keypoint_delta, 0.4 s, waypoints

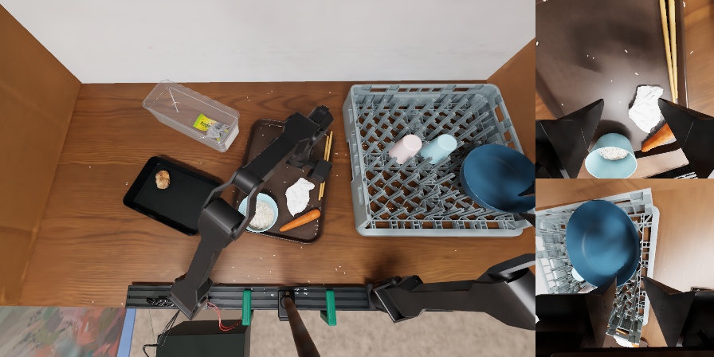R 587 584 146, 6 96 29, 0 29 -96, 40. L 72 719 298, 3 100 5, 88 -1 -47, 78. Camera 798, -2 94 35, 100 2 0

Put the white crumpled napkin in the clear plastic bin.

R500500500500498504500501496 L526512470490501475499501505
